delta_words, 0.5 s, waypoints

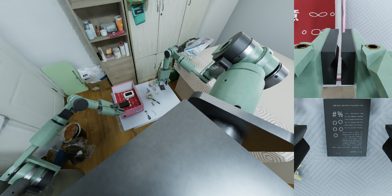R 150 746 674, 0 100 0, 98 0 20, 63. L -187 684 345, 53 82 22, 39 0 -92, 3. Base. Head -38 55. Camera 787, 0 82 57, 100 0 0

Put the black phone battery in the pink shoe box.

R right 2 down 28 near 2 tipaway 0 open 2 L right 0 tipaway 0 close 3 B500500500 E500500
